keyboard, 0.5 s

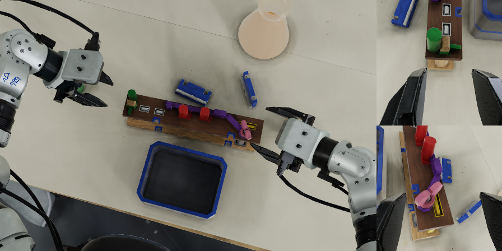R 127 779 200, -75 46 48, 41 -24 88, 60. L -145 793 267, 65 73 -19, -22 -6 -97, 36. Camera 918, 0 97 25, 100 0 0

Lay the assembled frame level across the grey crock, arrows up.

R> d2 f32 w5 k14 q10 l8 x1 L> d10 f57 s3 l1
